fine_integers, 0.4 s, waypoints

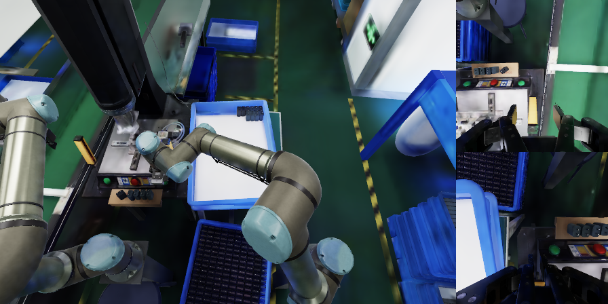R 328 227 131, 12 0 -99, 0 100 0, 13. L 340 643 337, 8 0 -100, 0 100 0, 59. Camera -145 -28 1070, 54 0 -84, 2 -100 1
32808,22730,13068,-31,30187,-37,1300,33992,64338,33661,-22,30595,31,5911

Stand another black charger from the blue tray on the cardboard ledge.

43370,10898,17298,-181,30282,2,1303,33965,64330,33676,-23,30594,40,5978
